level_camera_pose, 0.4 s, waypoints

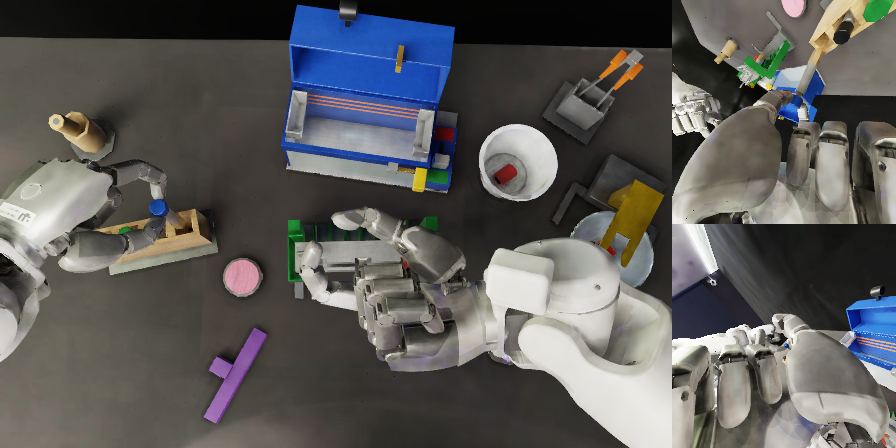R -10 538 79, -71 -40 57, 65 -8 75, 21, tips -51 -72 198, -48 -99 197, -29 -70 100, -9 -76 95, 9 -85 85. L -197 679 131, 57 82 8, -6 -6 100, 16, tips -43 84 191, -41 107 191, -23 78 97, -4 79 91, 17 85 83. Camera 866, -1 99 16, 100 1 0
R498635270429460557565492575021t500500500i500500500m500500500r500500500l500500500 L451670283557582508494494600016t500500500i500500500m500500500r500500500l500500500

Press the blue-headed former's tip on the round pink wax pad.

R498635270429460557565491575023 L453670281560580509495493600000
